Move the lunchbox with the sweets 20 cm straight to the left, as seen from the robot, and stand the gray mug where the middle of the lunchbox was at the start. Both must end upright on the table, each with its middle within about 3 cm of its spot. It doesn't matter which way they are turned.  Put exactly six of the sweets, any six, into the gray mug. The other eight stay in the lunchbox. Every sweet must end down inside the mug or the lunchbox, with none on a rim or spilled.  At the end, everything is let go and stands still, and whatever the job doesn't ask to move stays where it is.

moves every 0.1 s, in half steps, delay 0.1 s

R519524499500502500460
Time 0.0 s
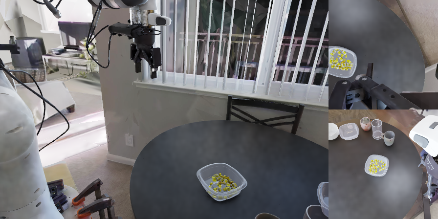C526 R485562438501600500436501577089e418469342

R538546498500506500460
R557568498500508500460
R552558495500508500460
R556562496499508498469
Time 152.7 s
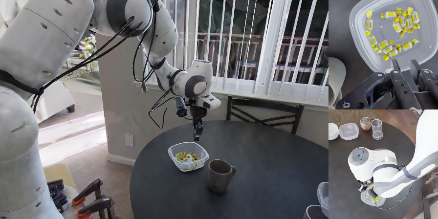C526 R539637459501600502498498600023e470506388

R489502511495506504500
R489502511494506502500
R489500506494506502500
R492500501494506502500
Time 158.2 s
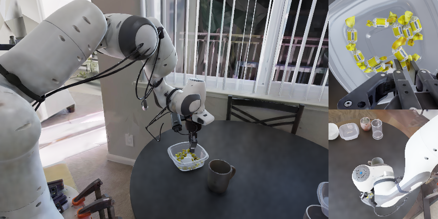C526 R536658465501600501499499600017e473521395

R486486475
R487484477
R487484477
R487484477
R487484477
R487484477
R488484479
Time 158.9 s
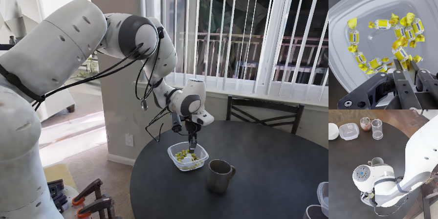C526 R536658464501600501499499600017e473520395

R490486485
R493490492
R495496498
hold
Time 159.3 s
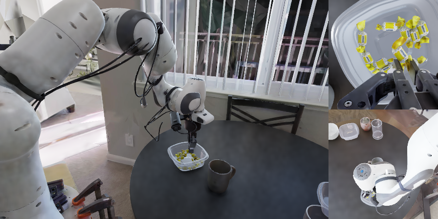C526 R535656461500600499499501600017e472518394

R500506504
R500506504
R500506506
R500506506
R500504506
R500504506
R501504508
R501504508
R503466507
R503426507
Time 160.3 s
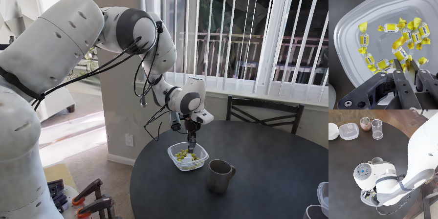C526 R534656461500600499499501600017e472516393

R505398502504490494490
R505384496506480487490
R511392479507468480490
R517406466508460476490
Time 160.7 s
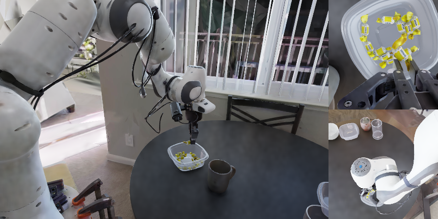C526 R536640462505600500493500600017e469507389

R530430448511456472490
R540448436512454470490
R549470426512454470490
R554482424511454468490
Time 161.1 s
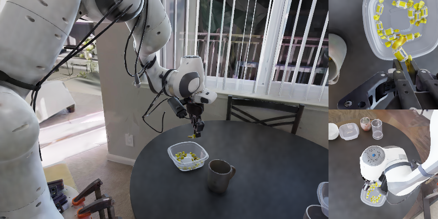C526 R541631455517598506475498597017e466498383

R555490426511454468490
R556494427511452468490
R558494429508462476490
R560492428506472481490
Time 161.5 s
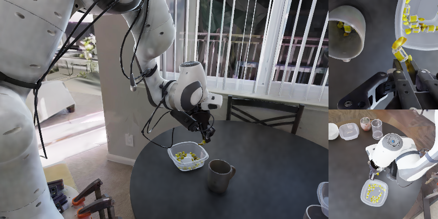C526 R549630442529594516455499589017e468494376

R558490439505480485490
R558494444505486490490
R558498444504490494490
R561504441504492494490
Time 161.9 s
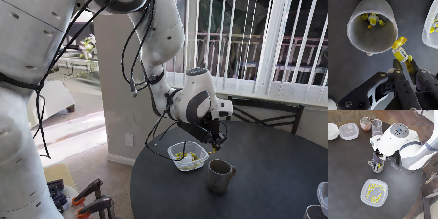C526 R556630430532593519448501585017e472494370

R550502462504494494490
R533532475504494494490
R518560491505494496490
R510580498505494496490
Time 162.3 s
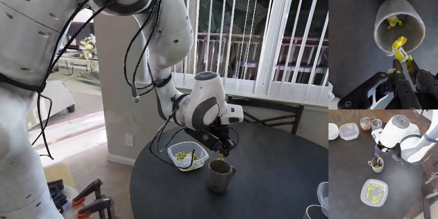C526 R561631421532593519447501585017e476494364

R513570501505494496490
R520566501504494494490
R525556503503496492490
R528550506502496493490
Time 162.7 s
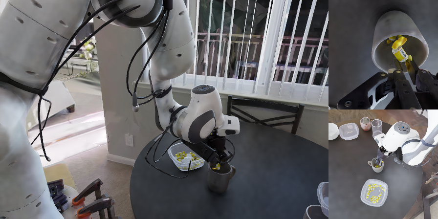C526 R558641419531593521447499585017e480499365

R529546508501496491490
R530542510501496491490
R530538512502496493490
R530536512502496493490
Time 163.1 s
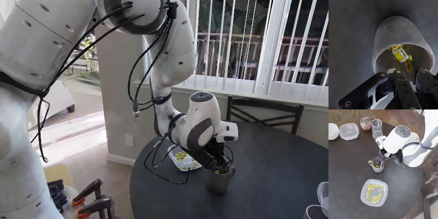C526 R558645419531593521446499584017e482502367

R531534509502496493490
R531534509502496493490
R531534509500496494490
R531528509500496494490
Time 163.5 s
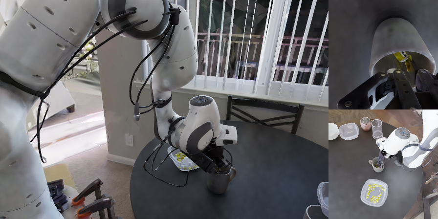C526 R558648419531593521446498584017e483504368

R531522509499496492490
R531518509501496491490
R530516512501496491490
R530514512502498493490
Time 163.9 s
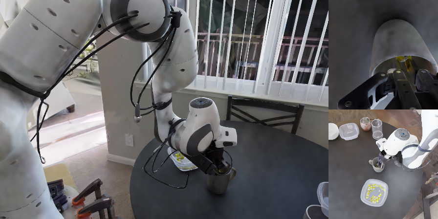C526 R558650418531593521446499584017e483505368

R532512511502498493490
R531512509502498493490
R531512509502498493490
R531512509502498493490
R531512509502498493490
R531512509502498493490
R528512511500498494490
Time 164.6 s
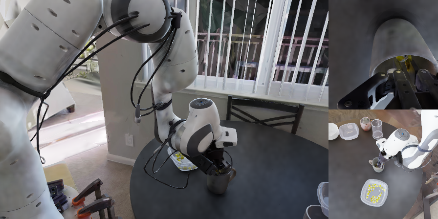C526 R558650419532592522446499584017e484506369

R521510509
R512506508
R507502506
R505500502
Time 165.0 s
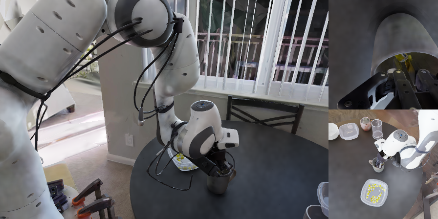C526 R561652420533592522445500584017e485508370

R504498500
hold
hold
hold
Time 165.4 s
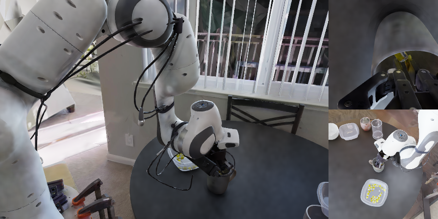C526 R561652420533592522445500584017e485508370

hold
R495480498500500500514
R489462493500500500511
R479424489500498500511
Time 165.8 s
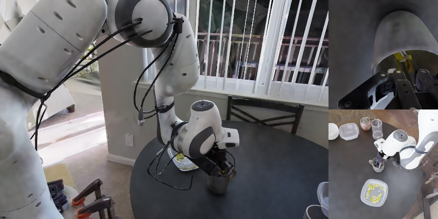C526 R562651420534592522445500584021e484508370

R465390481
R442390499493488509500
R421402517485476516500
R424430518483476517500
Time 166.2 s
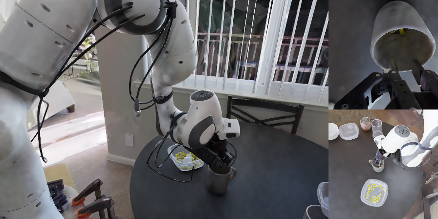C526 R560641422534591523443501582028e481501368

R424456531480472516500
R424480537479468517500
R434492534480472516500
R442496544480470516500
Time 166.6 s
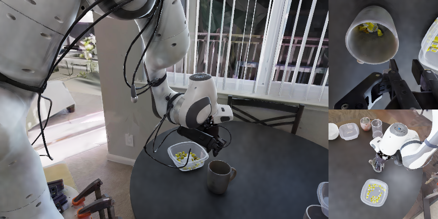C526 R550635430523595519432502573028e476495366

R450496549478468515500
R461496545482472513500
R460500552480470514500
R458506559480468514500
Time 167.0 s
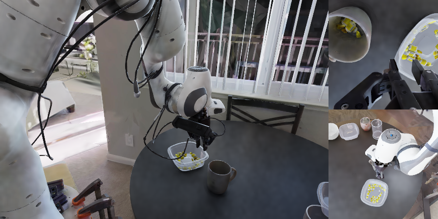C526 R541635438513598514422502563028e475495368

R464508552481472512500
R464510558479470512500
R464510558479470512500
R469508554481472512500
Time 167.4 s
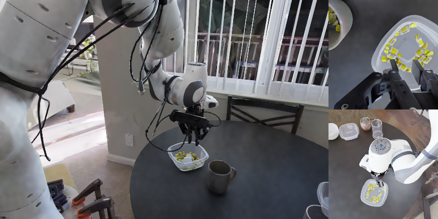C526 R534636447505600507414500550028e475498372

R476506550486480508500
R483506541491488504500
R488504530492494501500
R491502523494496500500
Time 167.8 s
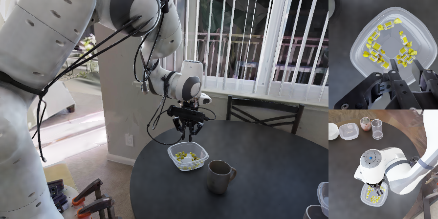C526 R528637456500600503409499542028e476501376

R494500517493498498500
R494498513493500498500
R495496508493500498500
R497496508493502498500
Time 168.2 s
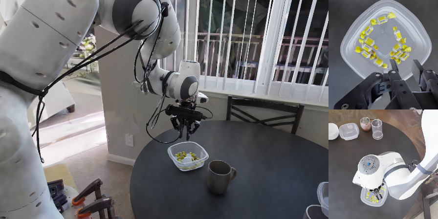C526 R526638461499600503408498539028e475503379

R498496507493502498500
R498496507493502498500
R501496502493502498500
R503496497493504498500
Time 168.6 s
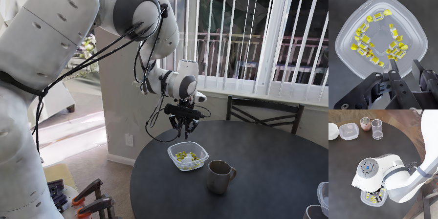C526 R524638463499600502408498539028e475504380

R504496494493504498500
R505494492493504498500
R505494492495504498500
R505494492495504498500
R505494492495504498500
R505494492495504498500
R505494492495502498500
R505494492495502498500
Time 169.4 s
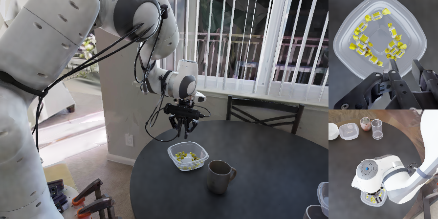C526 R524638464499600502408498539028e475504380

R505494492495502498500
R503494492
R503494492
R502520478498498505500
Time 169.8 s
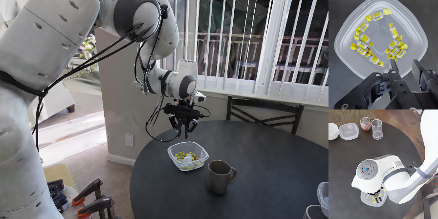C526 R524638463499600502408499539028e475504380

R502546461500492511500
R502550461501492513500
R501566457504488516500
R498572460507486519500
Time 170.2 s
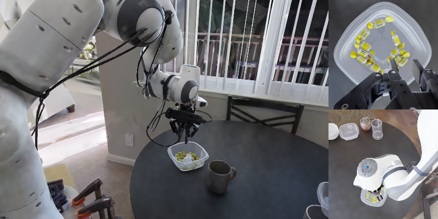C526 R525644459495600500407495538028e478507379

R496558474508486516500
R496560489509490512500
R495558504509494507500
R493554511508494505500
